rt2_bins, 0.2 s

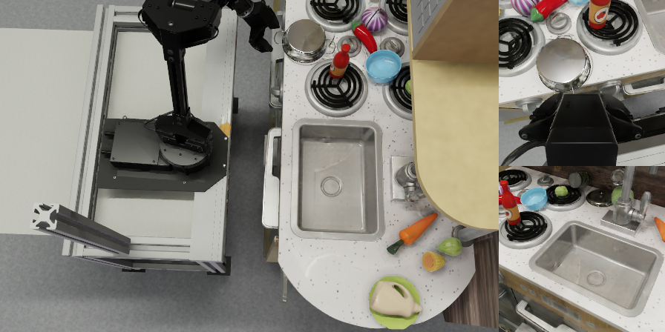R 143 267 124, 54 -8 -84, -18 -98 -2, 49. Camera 142 -277 1019, -2 27 -96, 100 8 0

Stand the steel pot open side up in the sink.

0 128 144 119 128 124 131 0
